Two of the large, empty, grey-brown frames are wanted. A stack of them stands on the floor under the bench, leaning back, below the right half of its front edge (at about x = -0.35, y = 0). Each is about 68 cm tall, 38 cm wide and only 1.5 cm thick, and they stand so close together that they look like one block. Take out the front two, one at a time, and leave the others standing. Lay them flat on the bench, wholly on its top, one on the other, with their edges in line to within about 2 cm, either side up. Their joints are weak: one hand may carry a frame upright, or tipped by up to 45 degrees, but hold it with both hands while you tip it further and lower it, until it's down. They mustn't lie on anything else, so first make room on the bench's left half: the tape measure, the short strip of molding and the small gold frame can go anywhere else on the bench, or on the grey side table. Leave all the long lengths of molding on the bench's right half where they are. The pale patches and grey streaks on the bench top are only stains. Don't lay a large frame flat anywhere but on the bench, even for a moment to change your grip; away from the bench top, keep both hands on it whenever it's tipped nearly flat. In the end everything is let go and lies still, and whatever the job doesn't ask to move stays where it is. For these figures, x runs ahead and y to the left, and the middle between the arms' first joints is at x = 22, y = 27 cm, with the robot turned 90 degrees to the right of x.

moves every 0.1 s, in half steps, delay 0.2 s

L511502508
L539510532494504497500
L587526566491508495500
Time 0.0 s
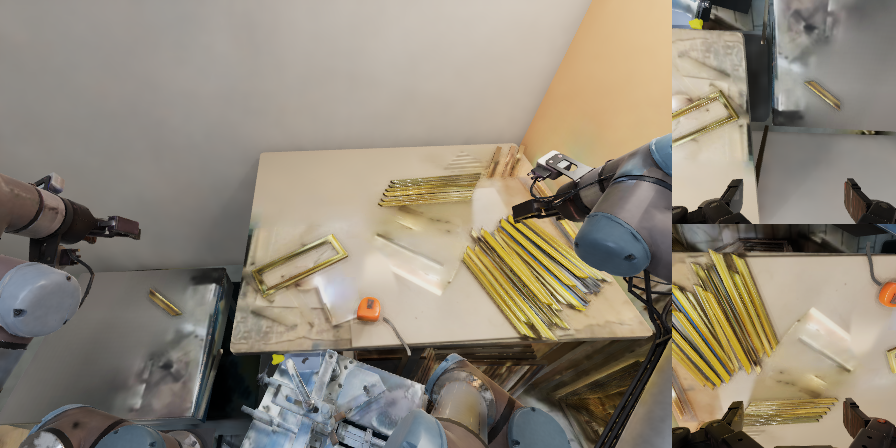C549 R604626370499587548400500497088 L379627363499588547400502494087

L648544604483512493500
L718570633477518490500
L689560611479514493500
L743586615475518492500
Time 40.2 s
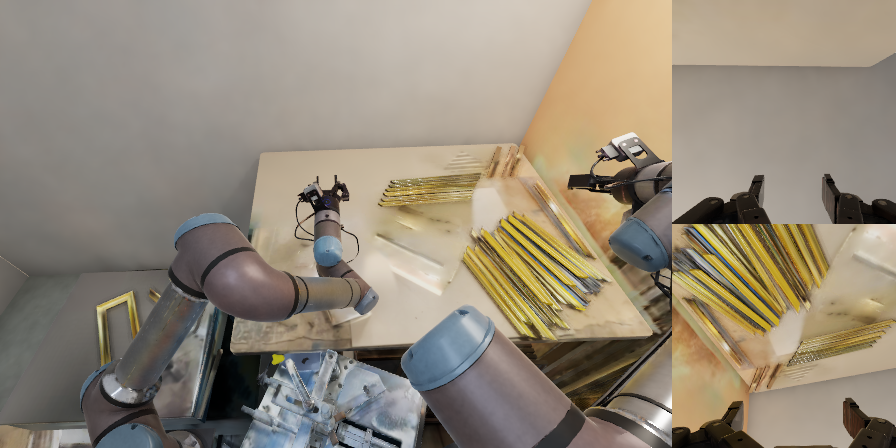C549 R650623393513565575403493523088 L488667457497500600400499497054

R718500475548528493500
R712504454548526491500
R700508436546524489500
R687514418545520487500
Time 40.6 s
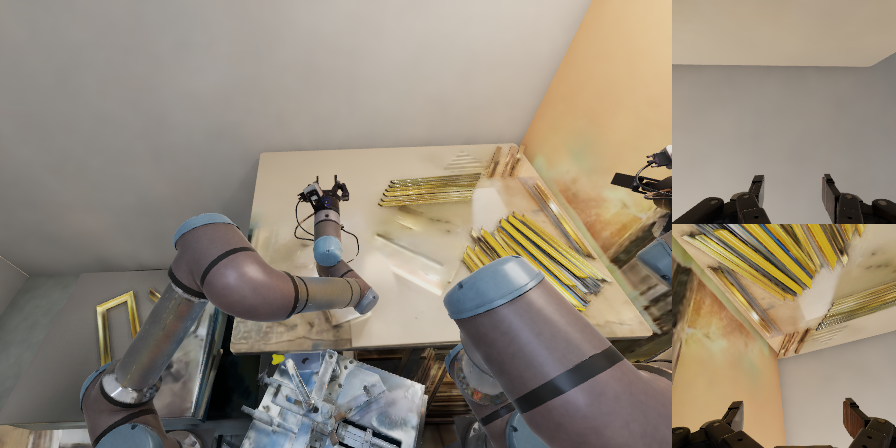C549 R674622393523551583406490532088 L488667457497500600400499497054

R669520401541518484500
R651526388539516484500
R630532379535514483500
R609538371531512483500
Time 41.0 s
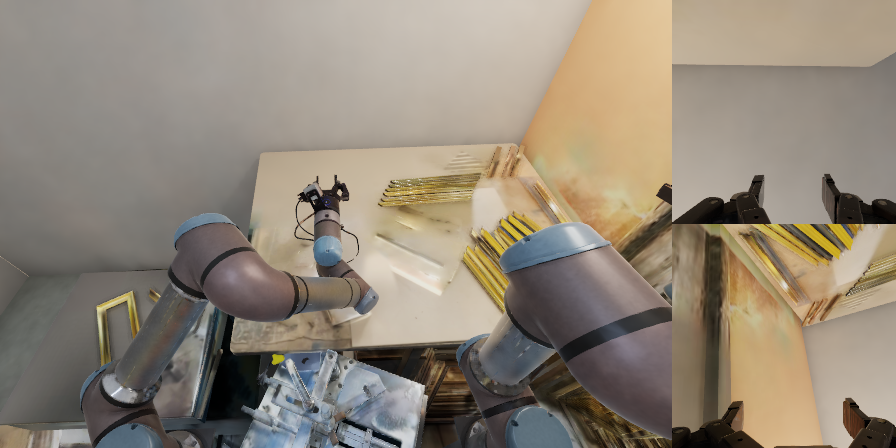C549 R697623385533533589408488538088 L488667457497500600400499497054

R589544368527510482500
R569548367523508481500
R553552369521506481500
R536556372517506480500
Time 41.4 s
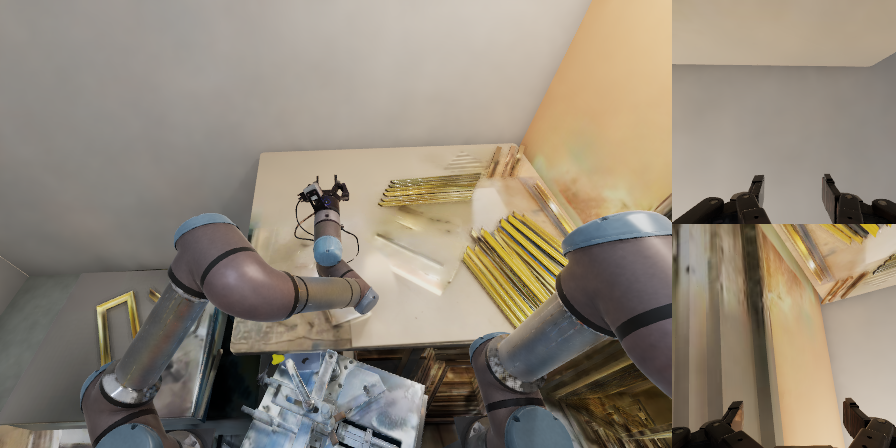C549 R712627370540518590410489542088 L488666457497500600400499497054

R523558380515504482500
R509560388511504483500
R502560399508502485500
R494558408506502487500
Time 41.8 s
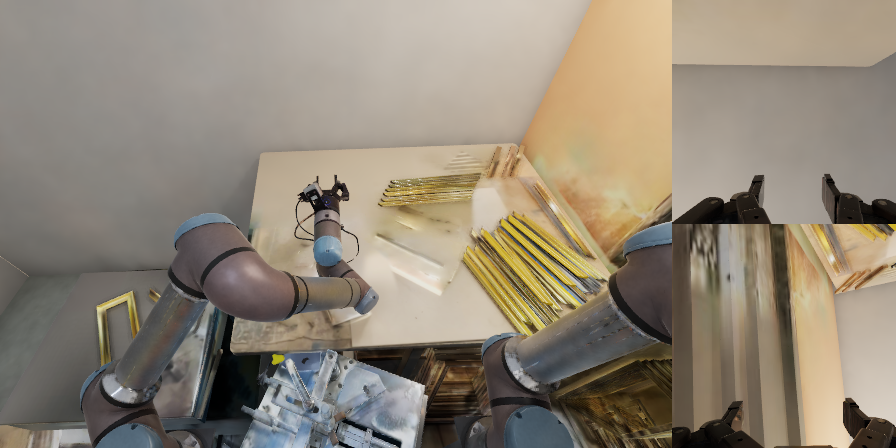C549 R717634353543506590410494544088 L488666457497500600400499497054

R490554420504502488500
R488550431502502490500
R487544443501502492500
R488536458
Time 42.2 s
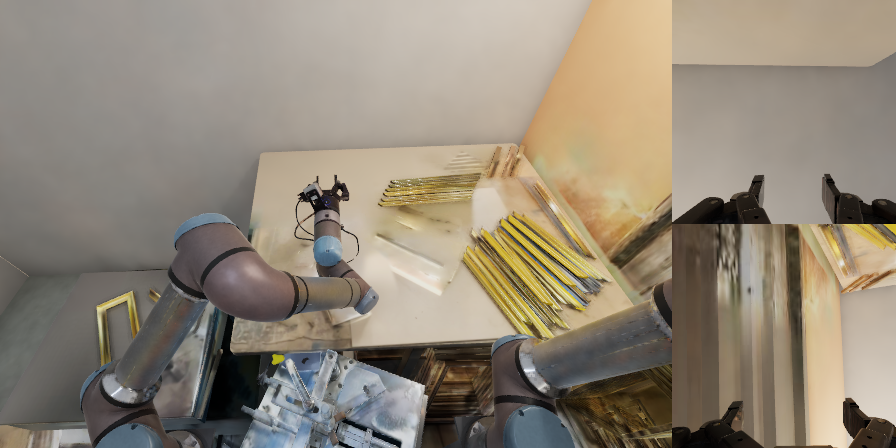C549 R717641342544501590410498544088 L488666457497500600400499497054

R491526470
R493516481
R496510489
R497506493
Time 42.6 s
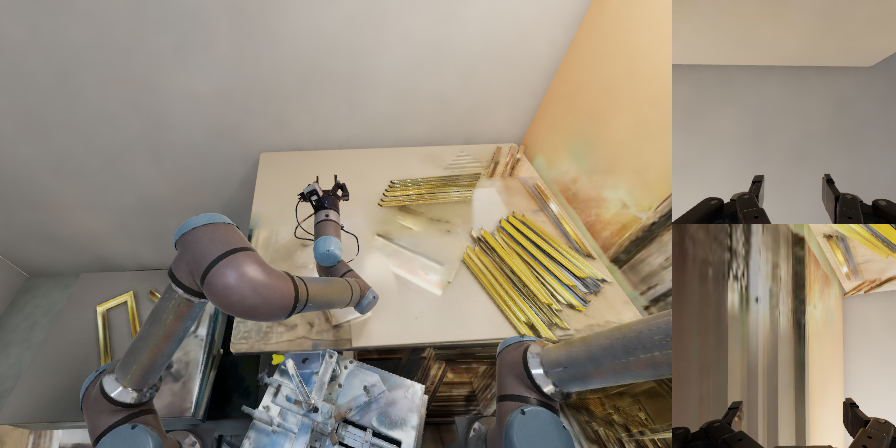C549 R716645337545500589411500545088 L488666457497500600400499497054

R498504498
hold
hold
R502504498
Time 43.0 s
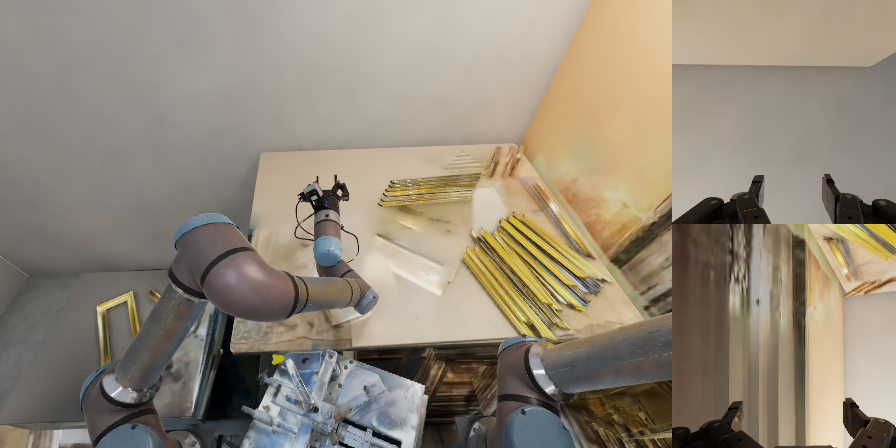C549 R715645336545500589411500545088 L488666457497500600400499497054

R507512491500498500500
R515526480500494498500
R524544465500492498500
R530566448501488496500
R533592432501486496500
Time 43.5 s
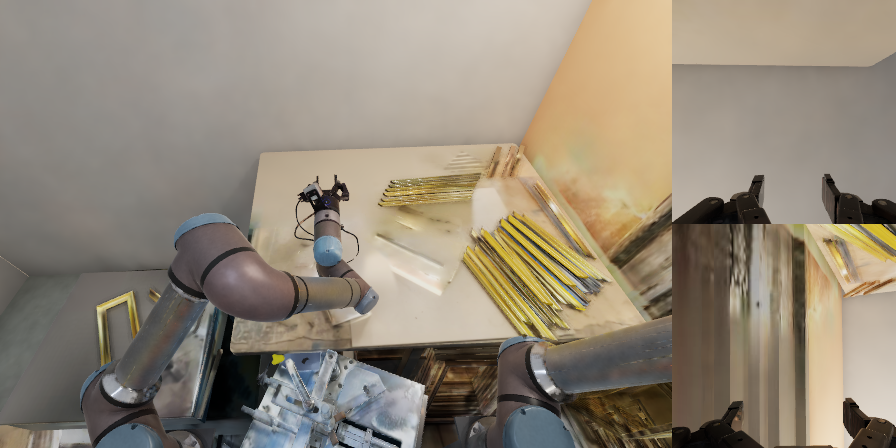C549 R716648335544500590410499544088 L488666457497500600400499497054

R533620416501484496500
R527650403501480496500
R517682391501478496500
R500714381498476498500
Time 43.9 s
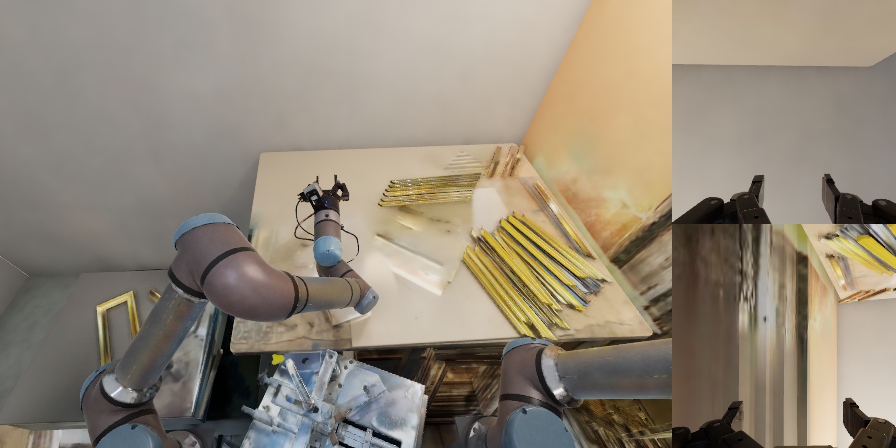C549 R720659326538499592408501538088 L488666457497500600400499497054

R481744376498474498500
R478694406498480498500
R458716406498480498500
R437738409496478497500
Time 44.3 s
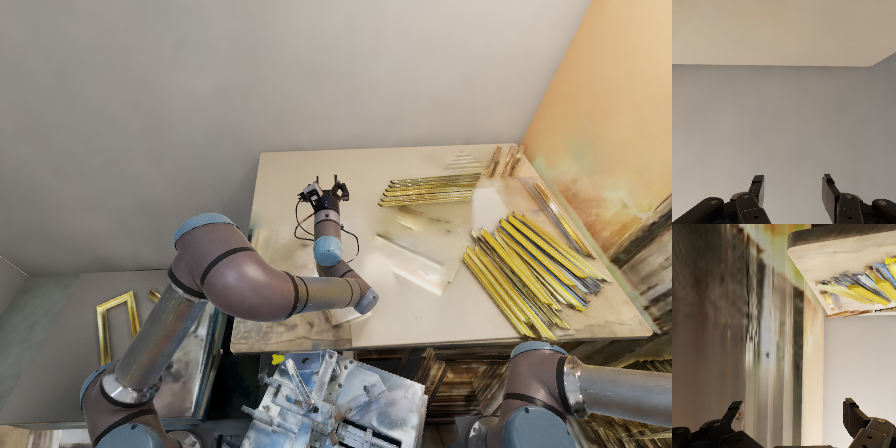C549 R720684312529499596404502529088 L488666457497500600400499497054

R444692429496482497500
R420726429496480499500
R397752433494478499500
R411706450496482499500
